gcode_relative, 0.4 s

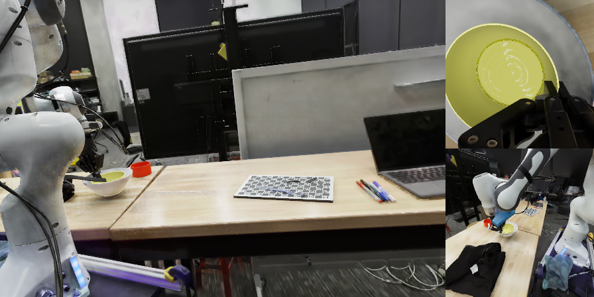R 423 257 64, 0 -25 -97, -1 97 -25, 5. Camera -376 -596 375, 90 37 -23, 36 -93 -11

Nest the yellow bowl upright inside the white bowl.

G91 G1 X-0.1 Y0.1 Z-0.2 A-0.1 B0.0 C-0.1 S18.0
